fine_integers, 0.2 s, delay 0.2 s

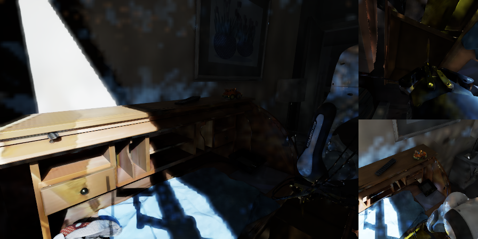R 331 -173 202, 11 -17 -98, 94 33 5, 6. Camera 170 671 722, 75 -63 -22, -65 -76 -1
33141,-17276,20183,17127,23955,-1112,636

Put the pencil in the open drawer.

29741,-18034,13270,14989,25641,-1738,0
